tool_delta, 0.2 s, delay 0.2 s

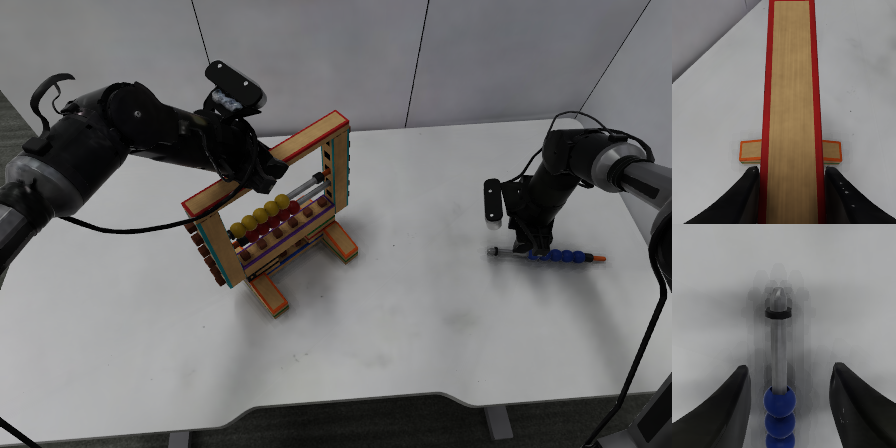R 309 644 388, 0 100 2, 8 -2 100, 40. L -95 435 382, 50 75 43, 65 0 -76, 31. Camera 704, -1 84 54, 100 1 0

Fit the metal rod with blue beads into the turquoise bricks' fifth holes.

R496494511503499501501 L498500501500498500469
